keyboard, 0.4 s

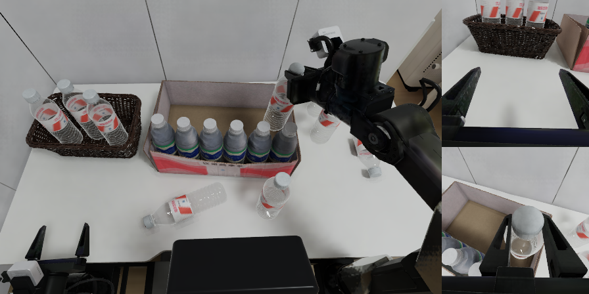R 158 399 410, -32 40 86, 94 1 34, 32. L -350 595 126, -5 2 100, 100 -6 5, 92. Camera 708, 0 87 49, 100 0 0

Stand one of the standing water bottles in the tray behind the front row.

R> d2 f52 w1 k3 q1 l1 x32
